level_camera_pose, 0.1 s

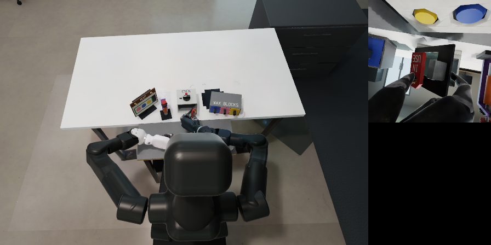R 14 1103 612, 8 44 89, -98 18 0, 60, tips 0 84 170, 0 159 180, -12 94 122, -29 102 125, -46 106 121. L -64 1104 476, 67 37 64, 68 1 -73, 57, tips -3 95 159, -3 173 161, 11 110 106, 31 106 108, 49 108 108. Camera 1174, -1 89 46, 100 1 0
R503776403508544589402518500060t500500500i500500500m500500500r500500500l500500500 L484776369567537564568501427057t500500500i500500500m500500500r500500500l500500500

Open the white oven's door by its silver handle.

R504776402526545585404516522065 L484776369567537564568501427061t500501500i500499500
